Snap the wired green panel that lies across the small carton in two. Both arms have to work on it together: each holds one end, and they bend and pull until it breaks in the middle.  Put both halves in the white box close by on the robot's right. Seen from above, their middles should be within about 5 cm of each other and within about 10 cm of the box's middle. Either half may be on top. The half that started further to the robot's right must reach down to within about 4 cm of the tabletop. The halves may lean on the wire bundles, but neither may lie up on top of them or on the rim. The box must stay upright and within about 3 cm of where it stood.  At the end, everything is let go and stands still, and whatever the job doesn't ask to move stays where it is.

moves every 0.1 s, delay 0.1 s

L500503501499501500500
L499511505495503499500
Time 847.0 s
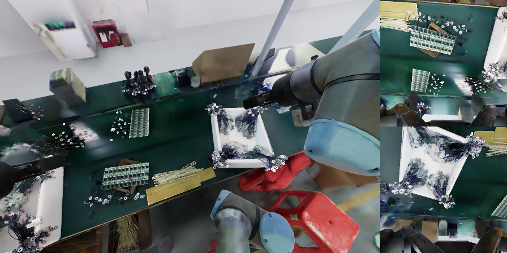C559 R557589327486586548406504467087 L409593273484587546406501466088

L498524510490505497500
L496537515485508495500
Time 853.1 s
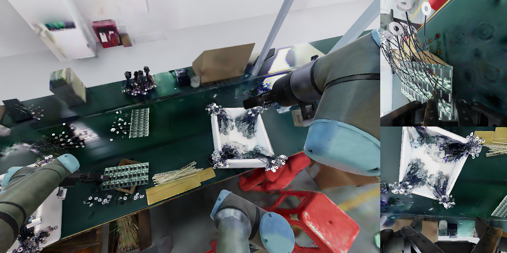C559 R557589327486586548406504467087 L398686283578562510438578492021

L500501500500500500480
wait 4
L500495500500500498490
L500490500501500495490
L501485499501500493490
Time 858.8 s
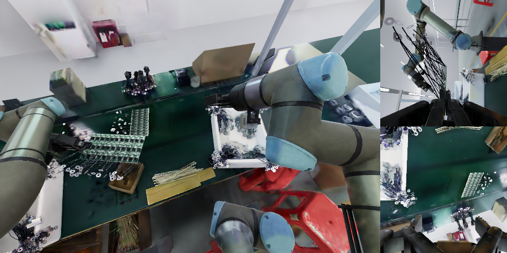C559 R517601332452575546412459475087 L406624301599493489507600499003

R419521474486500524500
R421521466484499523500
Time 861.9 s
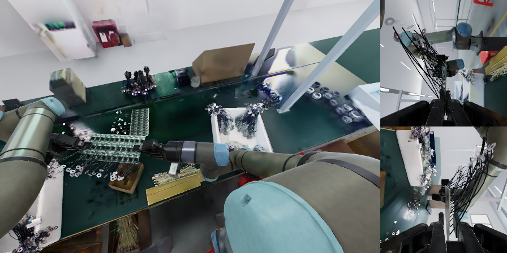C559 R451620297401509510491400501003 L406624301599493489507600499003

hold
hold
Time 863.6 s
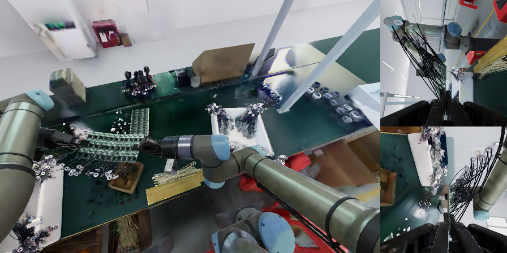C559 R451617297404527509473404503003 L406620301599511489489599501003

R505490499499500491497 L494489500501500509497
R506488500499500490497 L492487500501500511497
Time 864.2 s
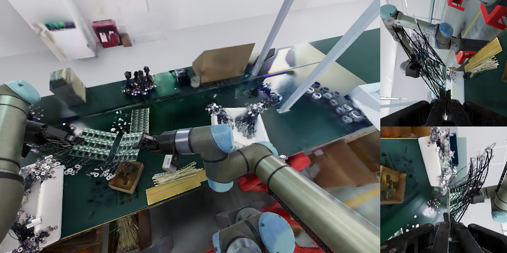C559 R453613296408538509463407504003 L403616302597522489478598502003

hold
hold
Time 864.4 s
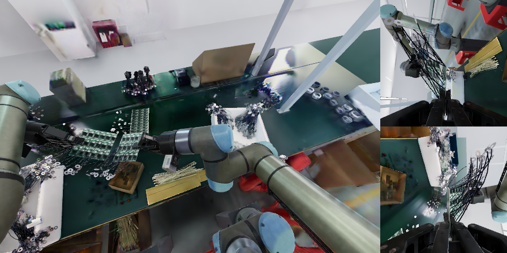C559 R453613297408538509462407504003 L403616302597522489478598502003

R504501507500502499497
R514505524500506497497
R532511549501511494497
R553517570501516491497
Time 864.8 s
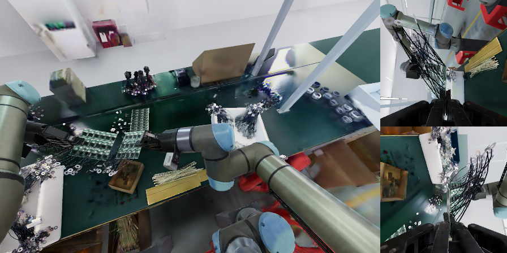C559 R457615304410541514460409506003 L403616302597522489478598502003

R574522584500521487497
R594527587498524485497
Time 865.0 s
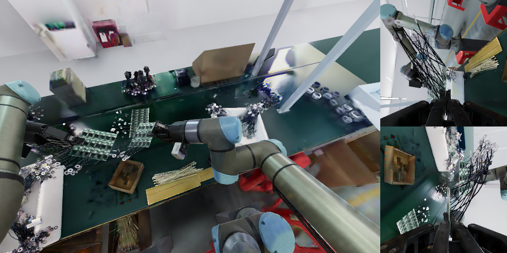C559 R469619318415547525454412511003 L403616302597522489478598502003

R613530583496525483497
R628532570494524483497
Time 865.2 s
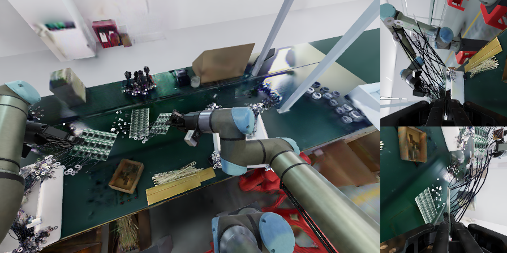C559 R488624334426556537448417521003 L403616302597522489478598502003

R636531552491524483497
R637530532489522484497
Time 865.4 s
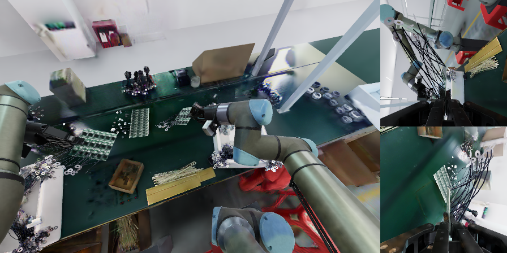C559 R512630345438565544443424533003 L403616302597522489478598502003

R632528513488520486497
R620524497488517489497
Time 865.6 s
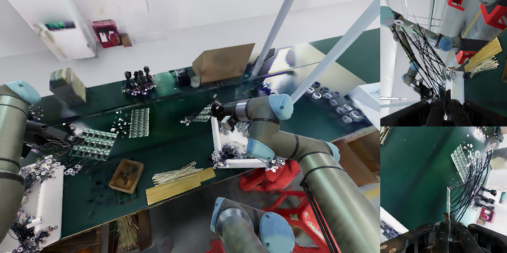C559 R537636349451574546442433546003 L403616302597522489478598502003

R603520486488515492497
R582515480489512494497
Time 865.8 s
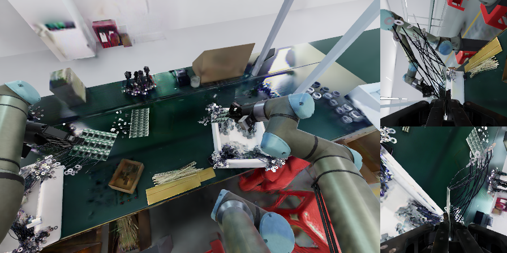C559 R557640347459580544443440557003 L403616302597522489478598502003

R560511480492508496497
R536506485495505497497
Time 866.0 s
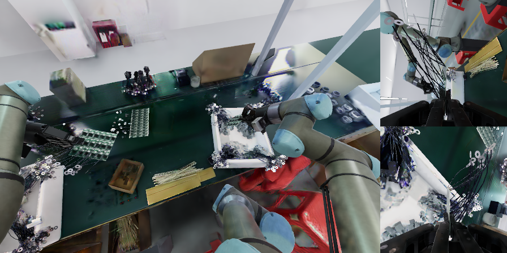C559 R569642343465584541445445563003 L403616302597522489478598502003

R516502493
R504499499
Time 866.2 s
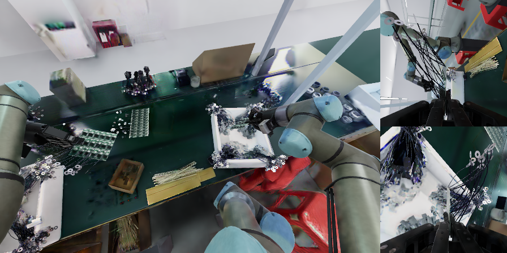C559 R573643341466585540446447565003 L403616302597522489478598502003

hold
hold
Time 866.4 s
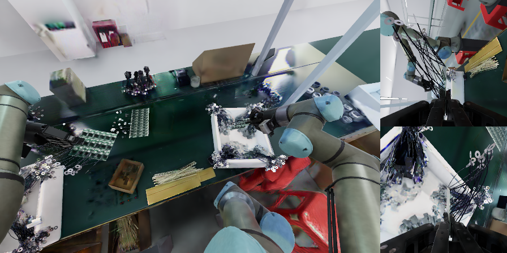C559 R573643341467585541446447565003 L403616302597522489478598502003

hold
hold
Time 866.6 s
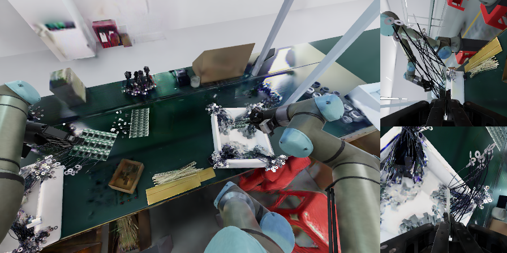C559 R573643341467585541446447565003 L403616302597522489478598502003

R500506500
R500512499
R499518499
R499518499
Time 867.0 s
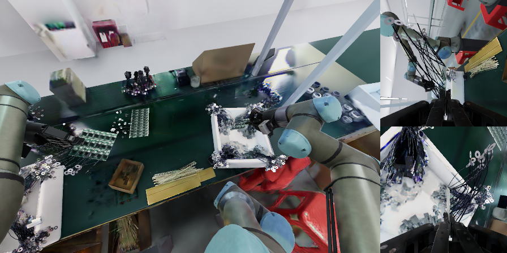C559 R573646341467585541446447565003 L403616302597522489478598502003

R500514500
R500514499
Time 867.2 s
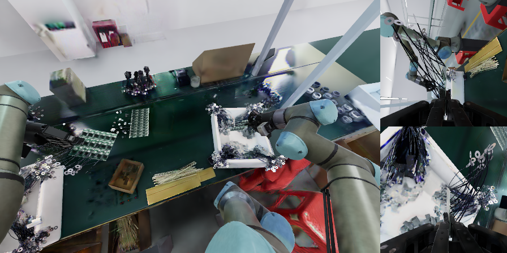C559 R573648341467585541446447565003 L403616302597522489478598502003

R500514499
R499518499
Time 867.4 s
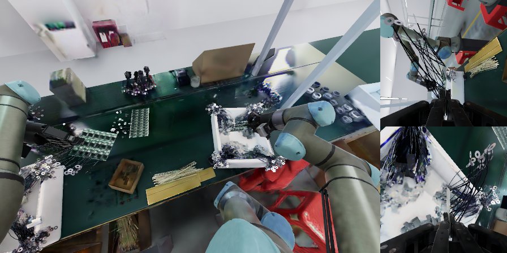C559 R573651341467585541446447565003 L403616302597522489478598502003

R499517500
R499514499
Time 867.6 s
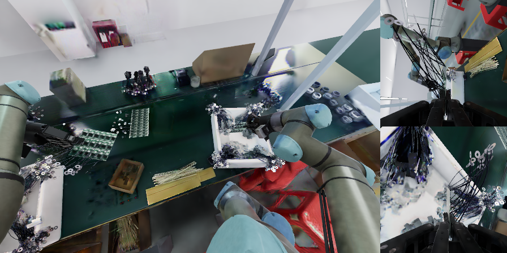C559 R573654341467585541446447565003 L403616302597522489478598502003

R499513499
R500515499
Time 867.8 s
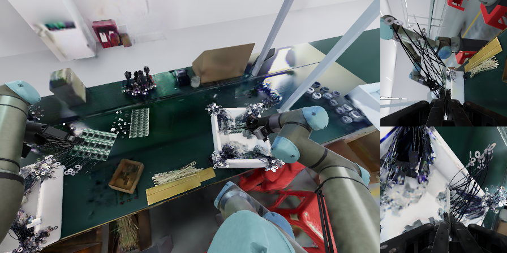C559 R573656341467585541446447565003 L403616302597522489478598502003

R500518499
R500518499
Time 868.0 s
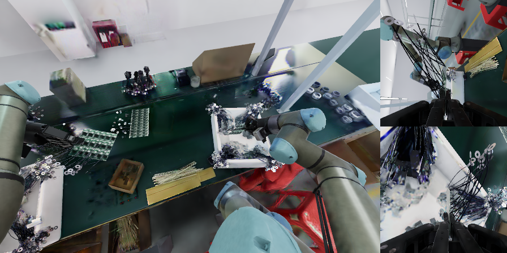C559 R573659341467585541446447565003 L403616302597522489478598502003

R500514499
R500514499
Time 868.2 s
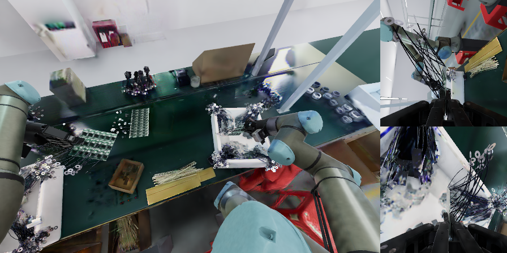C559 R573661341467585541446447565003 L403616302597522489478598502003

R500515499
R499518499
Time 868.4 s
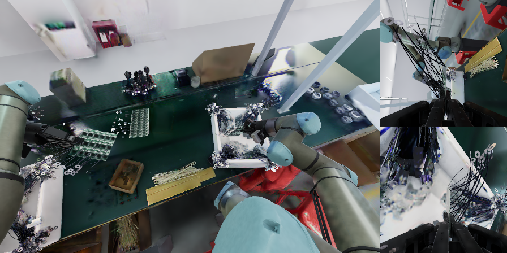C559 R573664341467585541446447565003 L403616302597522489478598502003

R500517499
R499513499
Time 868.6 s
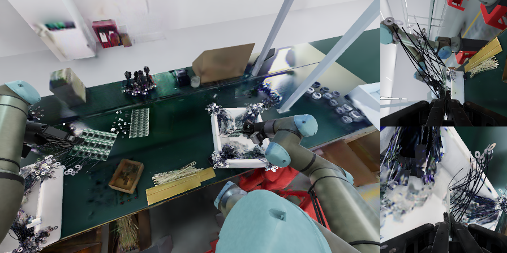C559 R573667341467585541446447565003 L403616302597522489478598502003

R499512499
R500512500
